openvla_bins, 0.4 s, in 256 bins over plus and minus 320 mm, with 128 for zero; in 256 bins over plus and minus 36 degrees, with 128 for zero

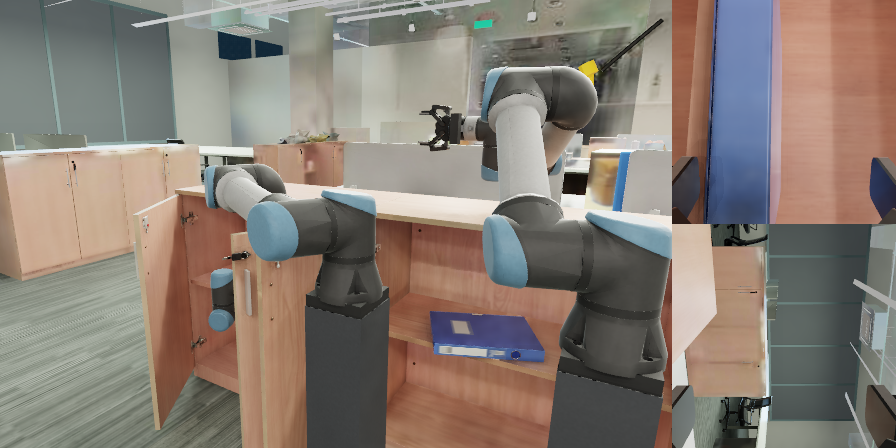R 284 -319 1466, -81 -13 57, 0 -97 -23, 85. L -346 255 1717, 11 -21 97, -1 -98 -21, 85. Camera 678, 0 -97 -22

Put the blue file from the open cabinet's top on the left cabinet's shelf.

128 128 128 128 128 128 255 127 122 127 128 128 128 255
